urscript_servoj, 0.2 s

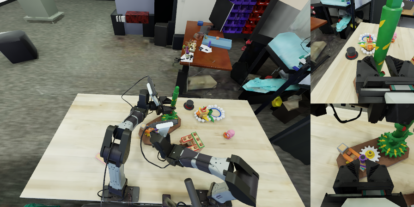R joints 59 91 54 -1 37 25, 325 66 127, 84 23 -49, 26 -96 1, 16. L joints -14 109 79 10 58 18, 459 -30 227, 28 -94 -18, -96 -28 -1, 30. Camera -58 76 865, 63 1 -78, 4 -100 2
servoj([1.0329, 1.5881, 0.9450, -0.0240, 0.6501, 0.4349]) # right
rq_move(212) # right
servoj([-0.2469, 1.9044, 1.3703, 0.1787, 1.0160, 0.3229]) # left
rq_move(172) # left

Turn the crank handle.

rq_move(223) # right
servoj([-0.2485, 1.9124, 1.3287, 0.2266, 0.9669, 0.3258]) # left
rq_move(255) # left
